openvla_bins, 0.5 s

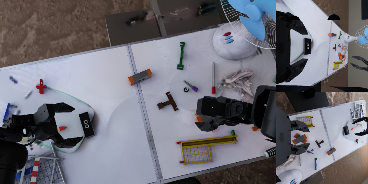R 215 77 990, -33 14 93, 14 -97 19, 56. L -215 119 1076, 66 2 75, 33 89 -32, 107. Camera 1112, 0 -34 -94

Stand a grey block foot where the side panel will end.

135 129 144 121 141 91 133 128 128 128 128 128 128 252
